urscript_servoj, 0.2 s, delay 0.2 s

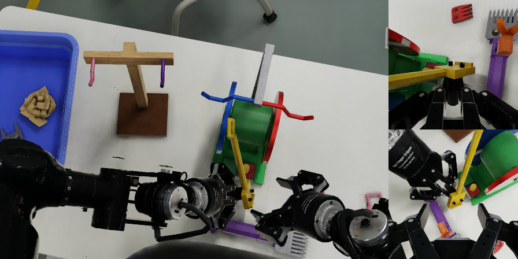R joints 59 -39 -9 106 72 -20 11, 295 -55 177, 26 55 -79, 90 -44 -2, 77. L joints -48 10 3 -83 -36 31 -6, 316 -2 72, 38 -50 -78, -92 -24 -30, 17. Camera 78 32 1034, 35 9 -93, 25 -97 0
servoj([1.0367, -0.6789, -0.1512, 1.8519, 1.2529, -0.3493, 0.1957]) # right
rq_move(30) # right
servoj([-0.8384, 0.1715, 0.0579, -1.4568, -0.6288, 0.5343, -0.1120]) # left
rq_move(204) # left

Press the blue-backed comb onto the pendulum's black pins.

servoj([1.0926, -0.6172, -0.3749, 1.6037, 0.8990, -0.2858, -0.1826]) # right
rq_move(27) # right
rq_move(255) # left
